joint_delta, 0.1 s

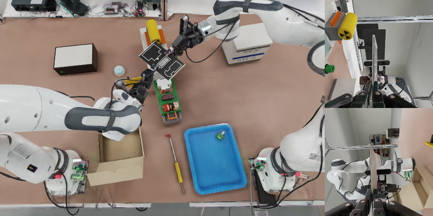R joints -12 47 50 -94 58 104 -32, 444 -2 334, -59 81 -1, 0 -1 -100, 3. L joints -29 -5 -36 -150 139 116 111, 376 58 331, 88 -47 3, -3 0 100, 3. Camera -86 18 1053, 35 1 -94, -1 -100 -1

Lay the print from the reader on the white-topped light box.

R500500500500500500500499 L500500500500500499500497
